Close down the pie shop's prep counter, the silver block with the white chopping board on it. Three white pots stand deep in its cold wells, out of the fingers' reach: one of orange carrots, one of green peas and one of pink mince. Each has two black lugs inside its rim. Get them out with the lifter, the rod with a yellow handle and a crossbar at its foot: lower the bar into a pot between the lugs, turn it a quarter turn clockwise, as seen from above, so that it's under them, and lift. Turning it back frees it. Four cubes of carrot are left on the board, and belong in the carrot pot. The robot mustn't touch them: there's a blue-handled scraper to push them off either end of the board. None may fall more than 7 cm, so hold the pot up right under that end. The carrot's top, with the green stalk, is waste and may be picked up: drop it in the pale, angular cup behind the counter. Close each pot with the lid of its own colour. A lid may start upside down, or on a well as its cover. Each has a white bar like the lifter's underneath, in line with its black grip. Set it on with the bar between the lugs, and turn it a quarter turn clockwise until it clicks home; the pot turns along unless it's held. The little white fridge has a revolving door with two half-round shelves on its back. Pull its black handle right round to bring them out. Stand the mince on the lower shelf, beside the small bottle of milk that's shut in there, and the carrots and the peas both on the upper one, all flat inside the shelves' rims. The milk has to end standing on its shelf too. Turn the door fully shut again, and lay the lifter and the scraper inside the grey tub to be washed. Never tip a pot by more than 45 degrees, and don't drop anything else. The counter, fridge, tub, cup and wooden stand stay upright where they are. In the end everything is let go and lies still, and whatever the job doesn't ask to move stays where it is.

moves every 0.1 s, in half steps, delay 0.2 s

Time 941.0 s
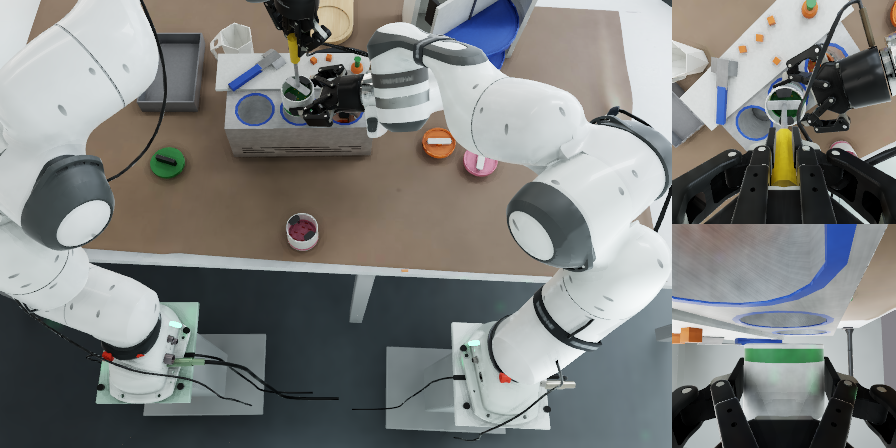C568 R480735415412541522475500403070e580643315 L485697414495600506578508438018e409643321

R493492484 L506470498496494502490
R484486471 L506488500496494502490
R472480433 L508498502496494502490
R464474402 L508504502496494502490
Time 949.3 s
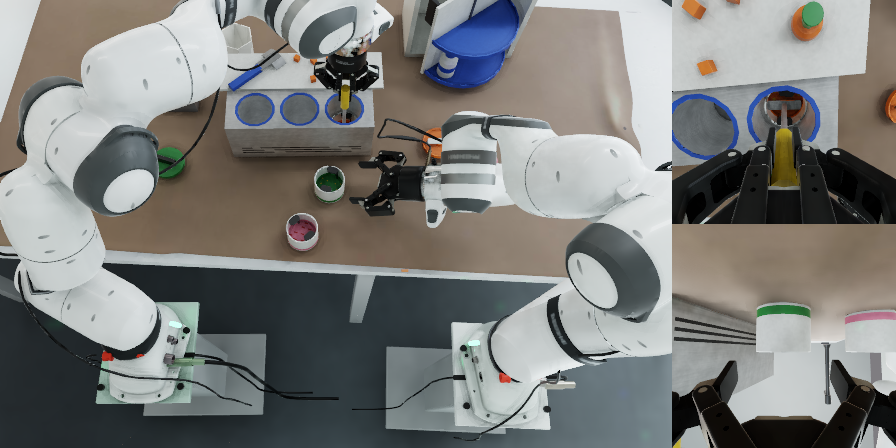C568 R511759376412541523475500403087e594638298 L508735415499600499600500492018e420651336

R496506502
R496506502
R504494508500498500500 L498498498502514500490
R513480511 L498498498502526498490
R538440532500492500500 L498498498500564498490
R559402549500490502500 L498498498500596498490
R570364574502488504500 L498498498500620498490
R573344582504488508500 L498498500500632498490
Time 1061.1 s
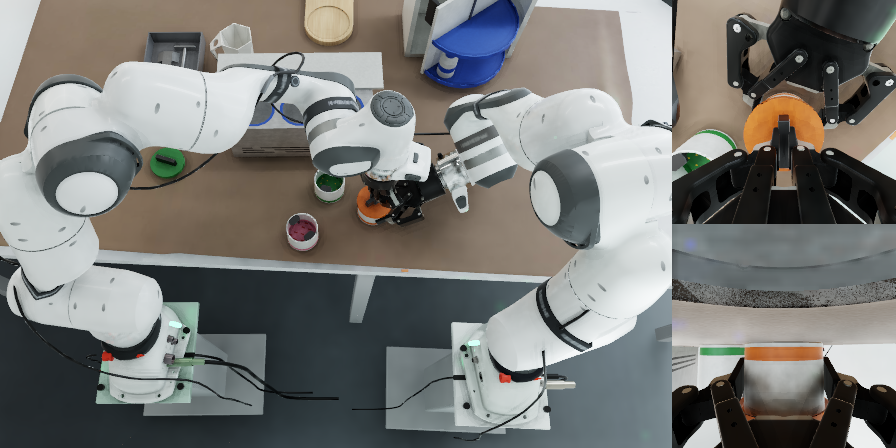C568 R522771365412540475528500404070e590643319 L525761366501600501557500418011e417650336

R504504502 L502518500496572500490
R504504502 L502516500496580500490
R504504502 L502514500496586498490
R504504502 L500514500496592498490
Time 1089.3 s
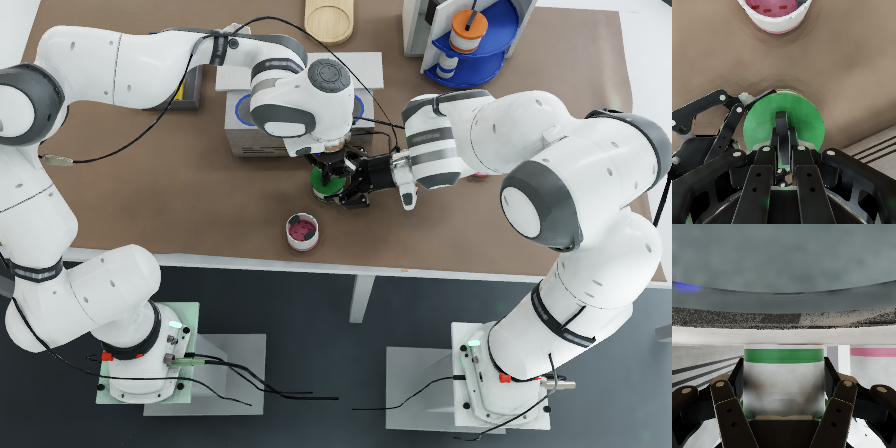C568 R495771380408539499501500400070e581646321 L499761380499600500412500548012e384668363

R508508494 L502502500500496500510
R508508494 L496500504500492500500
R508508494 L494500504500492500500
R508508494 L494500504500492500500
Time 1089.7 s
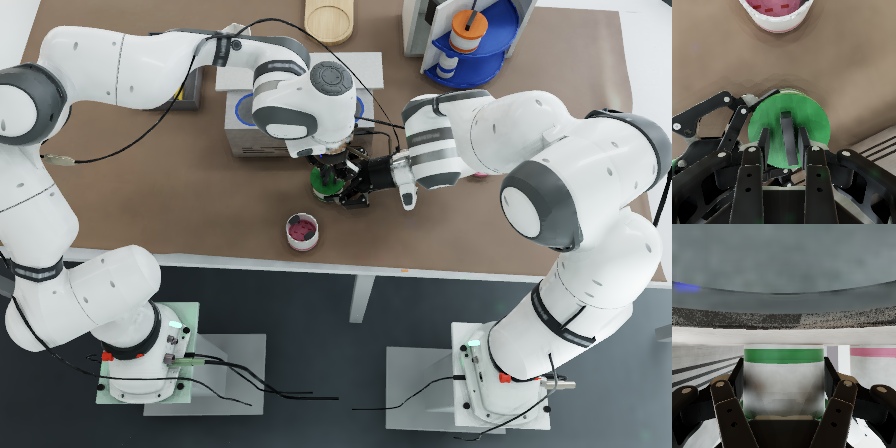C568 R495771380408539499501500400070e581646321 L500761380500600500413500550031e384668363

R508508494 L496500502500492500500
R508508494 L496500502
R508508494 L496500500
R508508494 L496500500
R508508494 L496490500
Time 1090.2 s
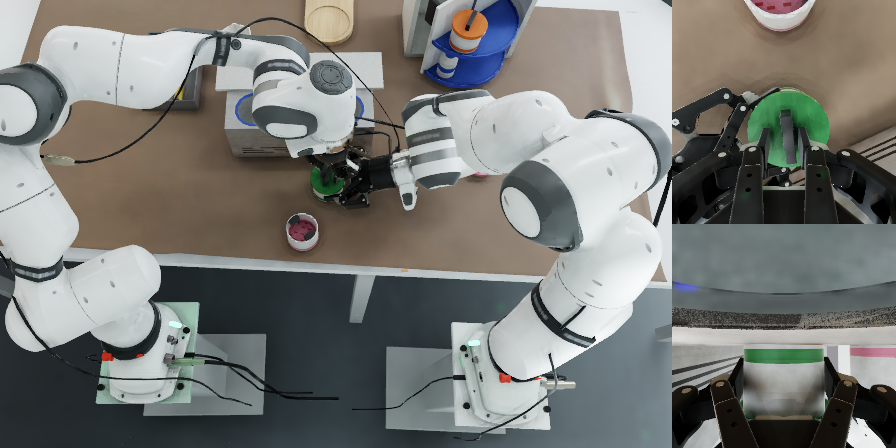C568 R495771380408539499501500400070e581646321 L500761380500600500412500548030e384668363

R508508494 L496480500
R508508494 L492448502
R508508494 L492416504
R508504494 L477392521
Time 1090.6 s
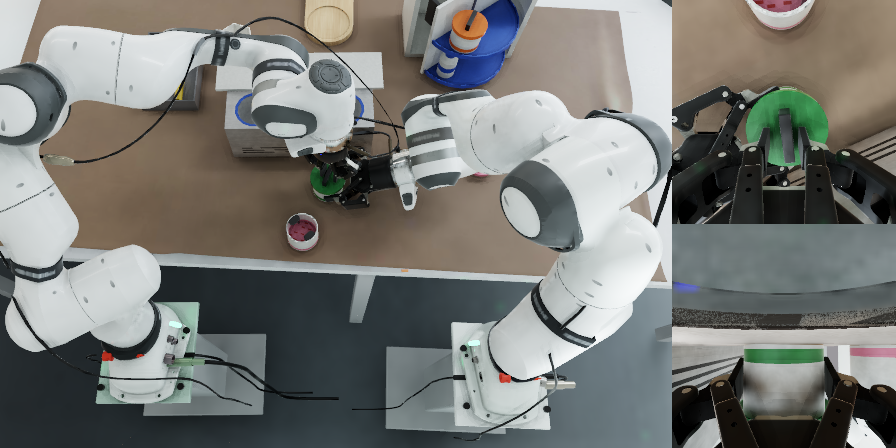C568 R495771380408539499501500400070e581646321 L500761381500600500411500547030e384668363

R508500494 L462384538
R508490494 L427396562500506502500
R508480494 L398412578500506502500
R508466494 L376428571498506502500
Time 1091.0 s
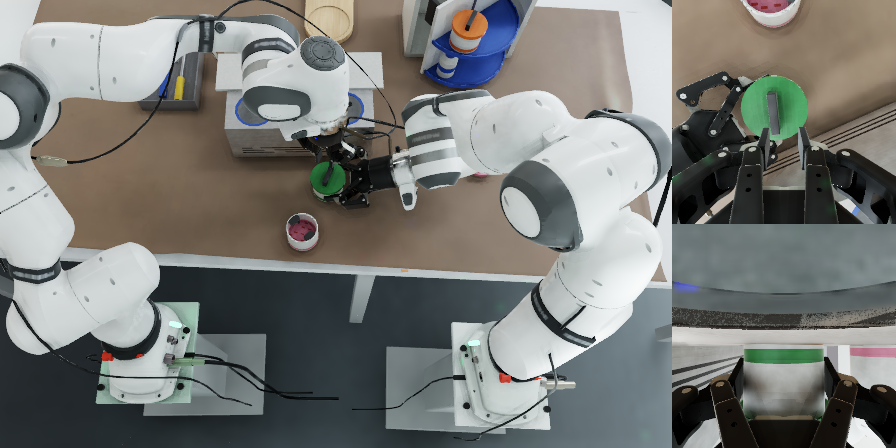C568 R495771380408539499501500400070e581646321 L496750386501600501410500545030e379666360

R508452494 L365438556496506500500
R508440494 L369448527494508498500
R508426494 L376456503494508498500
R524408495498502498490 L409468483494510496500
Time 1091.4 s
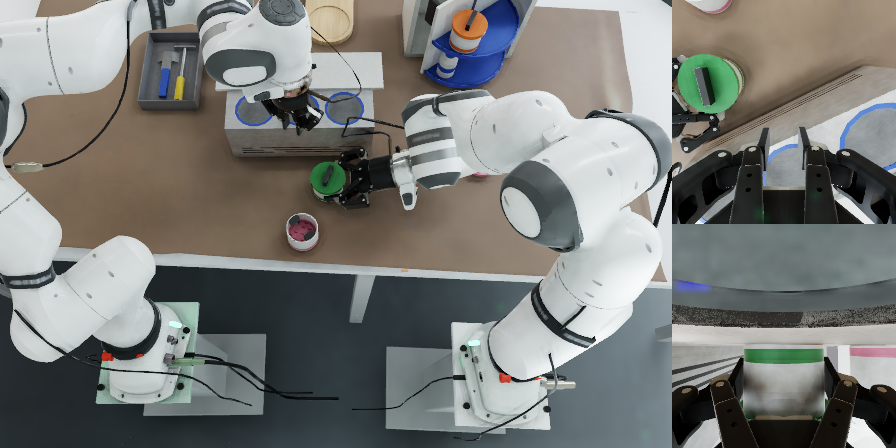C568 R495771380408540499501500400070e581646321 L477741401498600503410497544030e368665355

R540392494498506500490 L438474473496510496500
R576376492498512500490 L472480470496510496500
R608364490498518502490 L492484472498510498500
R640354494500524502490 L501484476498508500500
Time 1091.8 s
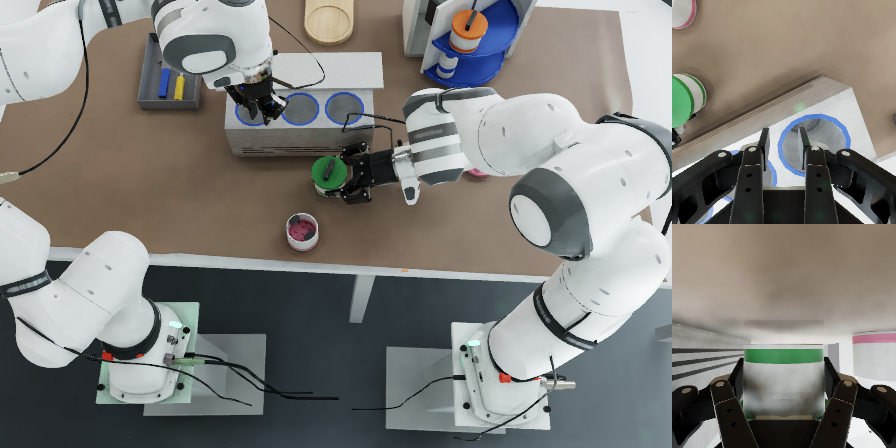C568 R496767382409541500500500400070e582644318 L463738403499600501410498544030e356667350

R658348495500528502490 L501482480500508500500
R662352501500532504490 L501482482500508500500
R658358503500534504490 L501480482500508500500
R655372511500534504490 L499484484500506500500
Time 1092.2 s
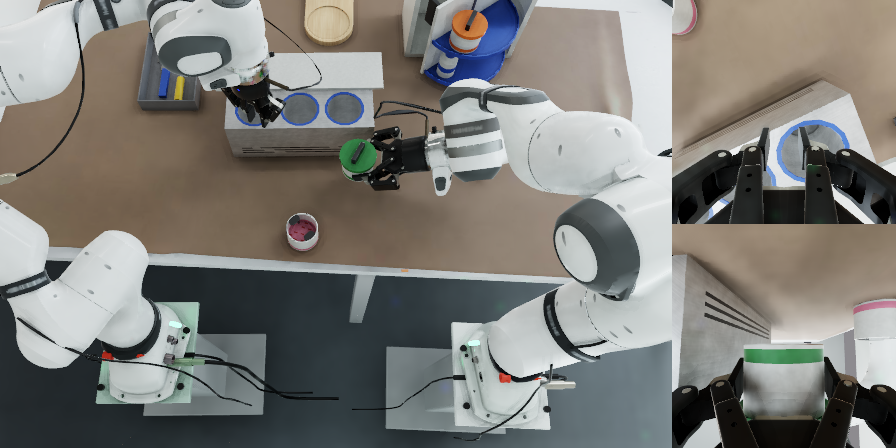C568 R515752386410542511488500401070e594638301 L462738402500600500410499544030e354668349

R649384520500534504490 L499490490
R644398532500534504490 L498496494
R641408542498536504490
R635420553498536504490
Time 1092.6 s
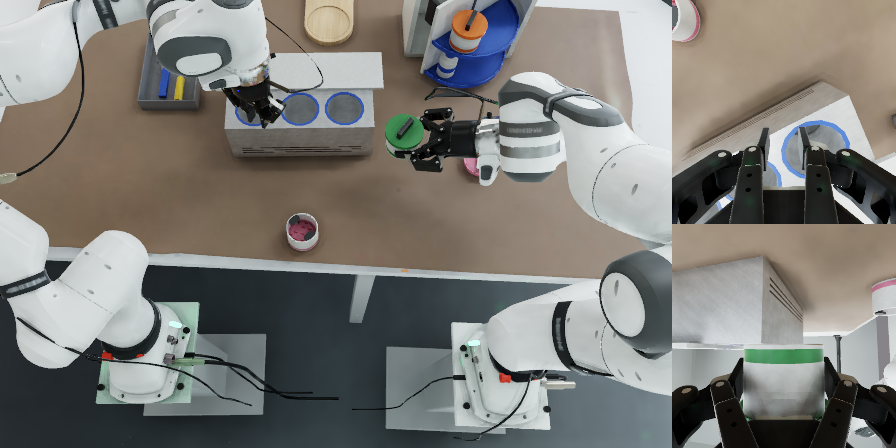C568 R536739392413542525473501404070e603638283 L462736400499600501412498547030e354668349

R632424561498536504490
R630428573500536504490
R631430583500536504490e493500490
R627440591498536504490e491498515
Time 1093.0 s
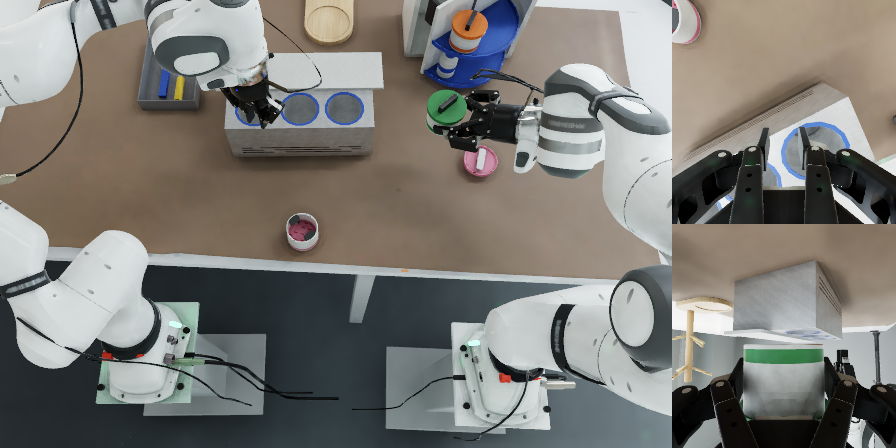C568 R559730404420542544452501412070e605639277 L462736400500600500412500547030e353669349

R622452599496536504490
R612468612496536504490
R605478622498536504490
R593490631498536506490
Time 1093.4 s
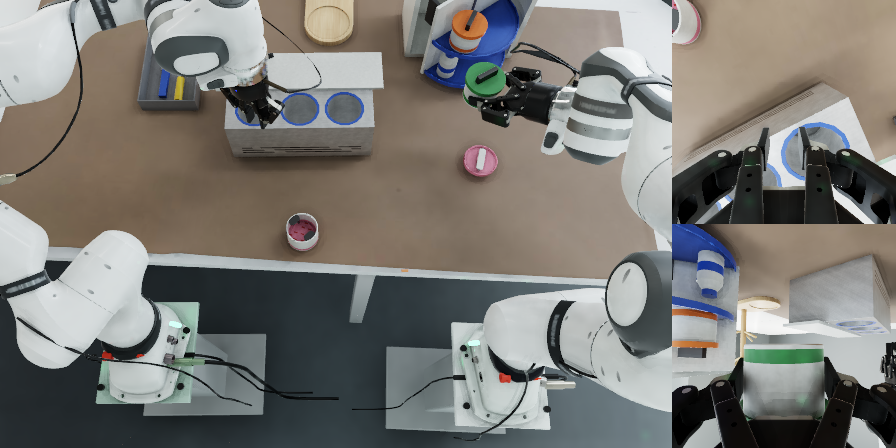C568 R579725417430542558437502423070e604638280 L462736400500600500412500547030e353669349

R588496635498534506490
R580506640500532504490
R574512644502530502490
R562514635504528502490
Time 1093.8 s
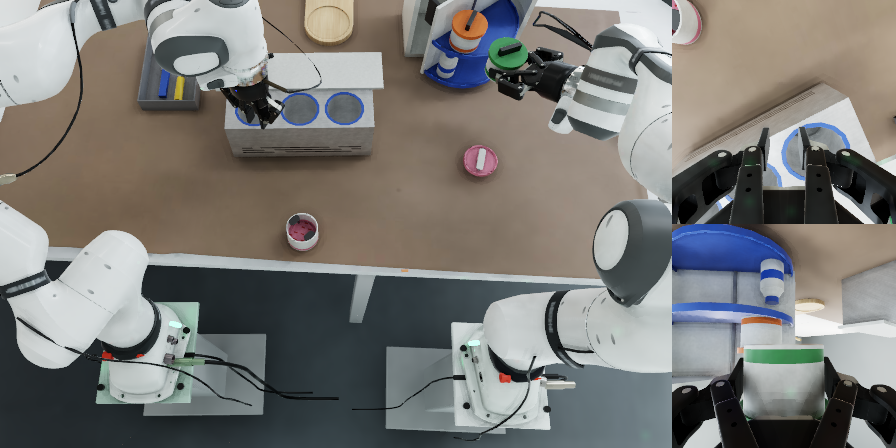C568 R591726433440542568425500434070e603637292 L462736399500600500412500547030e353669349

R551512627504524502490
R538500598504518502490
R526486575504514504490
R515468547506510504490
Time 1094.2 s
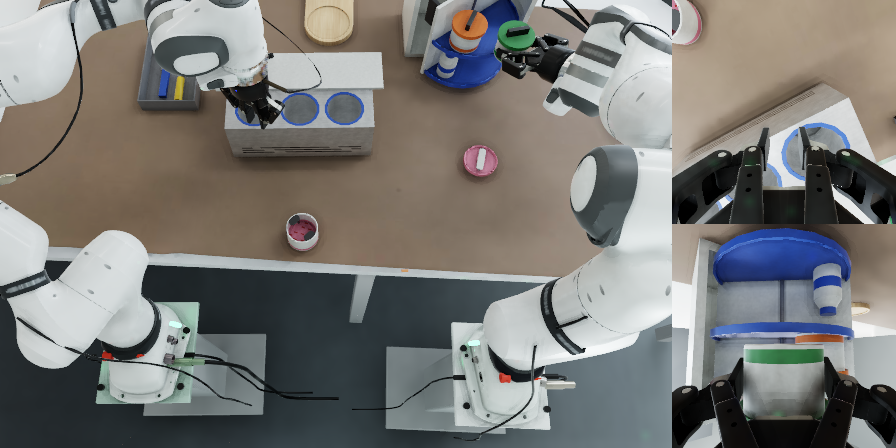C568 R602735453452543576416500446070e602641313 L462736399500600500412500547030e353669349

R509458524506506504490
R507458510506504504490
R504458504504504504490
R504458504504504504490
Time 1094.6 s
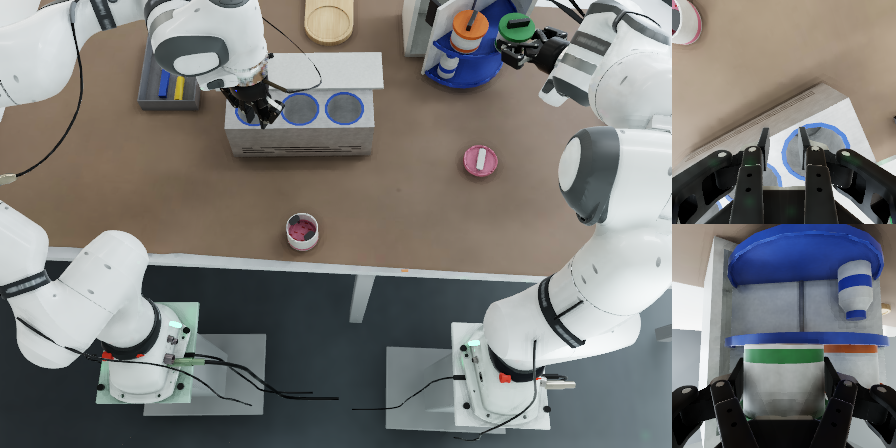C568 R604738461454543578414500449070e601643320 L462736399500600500412500547030e353669349

R504458504504504504490
R502460502504504504490
R500466498
R498474492
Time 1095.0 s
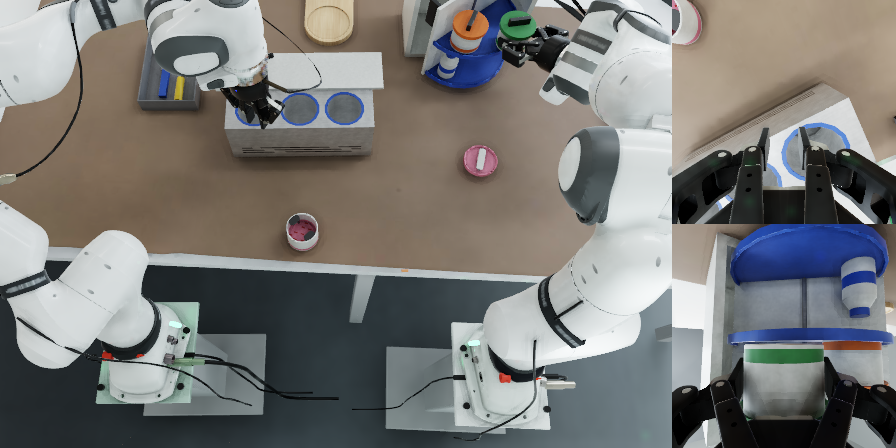C568 R604736462455543578413500450070e601643320 L462736399500600500412500547030e353669349

R497482490
R495492490
R495502490
R495506490
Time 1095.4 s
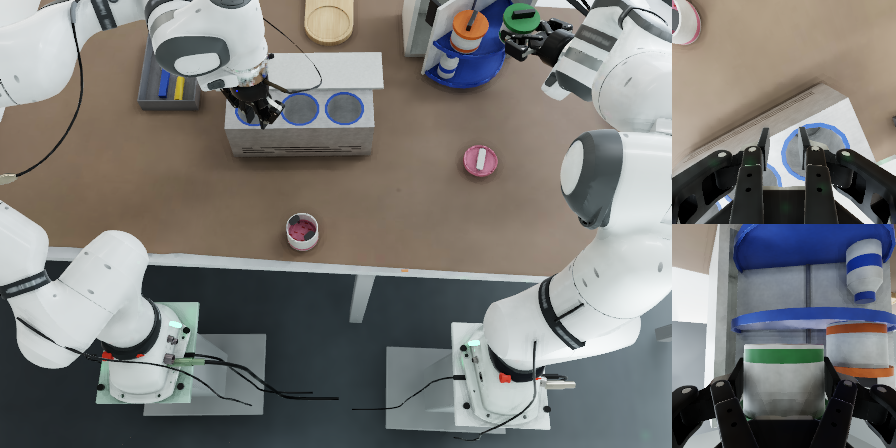C568 R605732462456541580413500451070e601643319 L462736399499600500412499547030e353669349

R498506494
R500504496
hold
hold
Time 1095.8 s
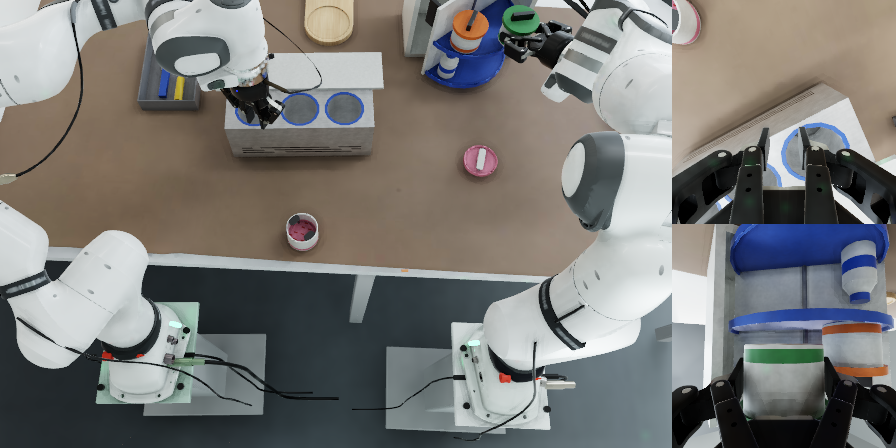C568 R604732461455541580413499451070e601642318 L462736399499600500412499547030e353669349

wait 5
R498502506
R495504512
R487508525
R482514539
R479518551
R478524563
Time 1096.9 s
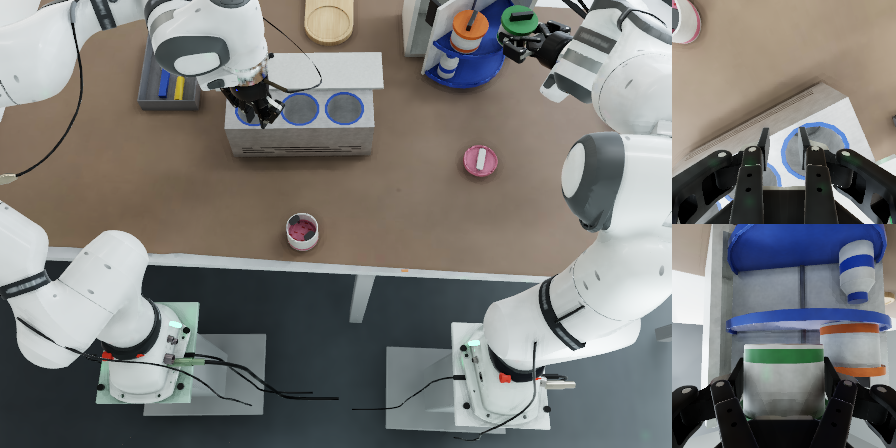C568 R603732461455541579413499451070e601642318 L462736400499600500412499547030e353669349

R482528567
R486532565
R493534556
R497536548
